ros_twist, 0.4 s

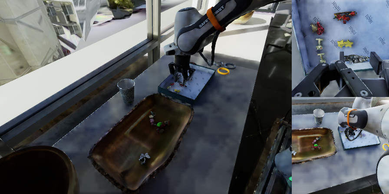R 557 -37 82, -3 -2 -100, -100 -5 3, 48. Camera 203 568 574, 54 -53 -66, -72 -69 -4

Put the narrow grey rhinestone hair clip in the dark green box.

twist: {linear: {x: 0.005, y: -0.030, z: -0.011}, angular: {x: -0.02, y: 0.01, z: 0.06}}
gripper: {position: 0.007}
